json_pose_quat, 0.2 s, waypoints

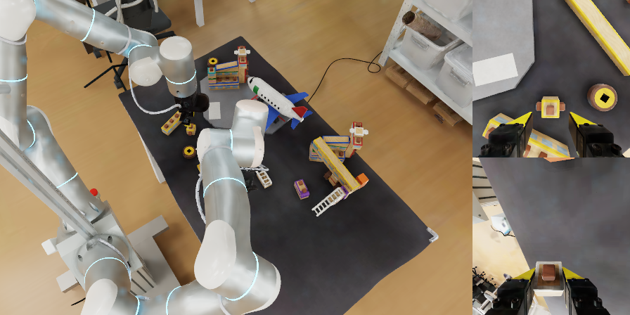R 439 -225 91, -44 -39 -81, 89 -25 -37, 31. L 507 194 84, 1 0 -100, -70 -71 0, 45. Camera 181 -611 1260, 28 41 -87, 83 -56 0
{"right": {"position": [0.439, -0.225, 0.091], "rotation": [0.009, 0.727, 0.612, -0.311], "gripper": 0.031}, "left": {"position": [0.507, 0.194, 0.084], "rotation": [0.000, -0.925, 0.381, -0.004], "gripper": 0.045}}

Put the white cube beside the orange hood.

{"right": {"position": [0.430, -0.178, 0.098], "rotation": [-0.115, 0.666, 0.696, -0.243], "gripper": 0.000}, "left": {"gripper": 0.046}}
